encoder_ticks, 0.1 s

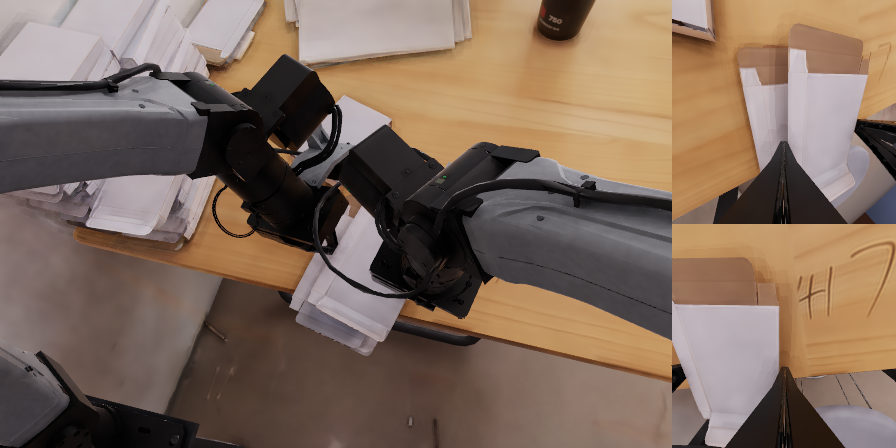R joints 53 111 75 -45 3 68, 237 -8 36, 13 9 -99, -26 -96 -12, 0. L joints -29 99 58 -38 19 -16, 265 105 40, 0 -37 -93, -25 -90 36, 0. Camera 40 -10 558, 43 19 -88, 23 -97 -10
2652,3307,2898,1533,2084,2827,0,1722,3178,2711,1616,2261,1871,0

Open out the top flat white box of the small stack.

2651,3310,2901,1525,2092,2828,0,1725,3181,2708,1613,2248,1868,0
